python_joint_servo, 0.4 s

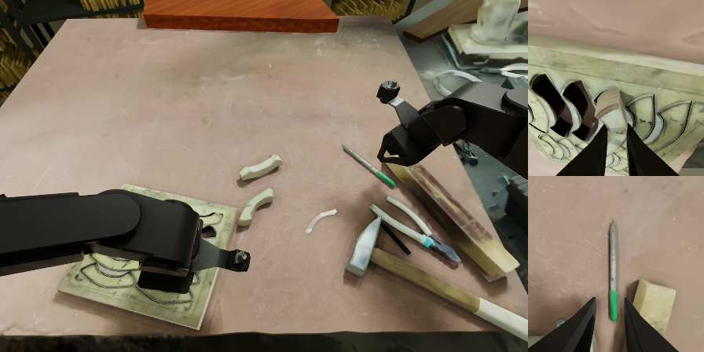R joints -96 35 112 -55 -101 19 55, 634 -253 70, 30 23 -93, 61 -79 0, 27. L joints 102 -27 -118 98 78 -23 -73, 434 134 36, 16 22 -96, -98 12 -14, 18. Camera 275 -7 500, 58 -1 -81, -1 -100 0
right.servo_j([-1.683, 0.604, 1.963, -0.963, -1.764, 0.333, 0.961])
right.gripper.move(0.027)
left.servo_j([1.786, -0.471, -2.059, 1.719, 1.355, -0.408, -1.282])
left.gripper.move(0.018)

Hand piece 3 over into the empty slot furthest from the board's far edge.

left.servo_j([1.784, -0.469, -2.060, 1.722, 1.355, -0.403, -1.283])
left.gripper.move(0.033)
